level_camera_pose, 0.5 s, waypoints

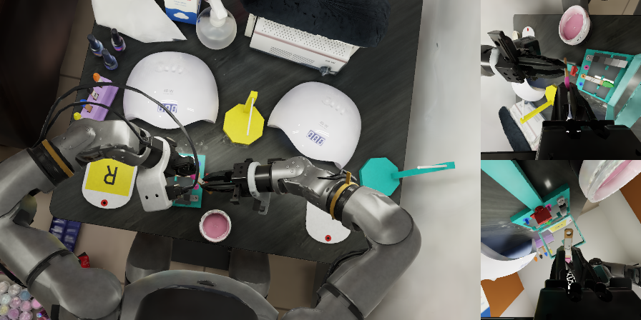R 22 763 57, -88 47 -3, -20 -45 -87, 10. L -7 745 77, 62 77 -18, -79 60 -13, 5. Camera 859, 11 99 13, 99 -11 0
R506691264412547497480455413010 L498686269562577482421560487005

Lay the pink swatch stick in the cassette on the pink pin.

R506691264412547497479455413006 L494681270562576482422561486019
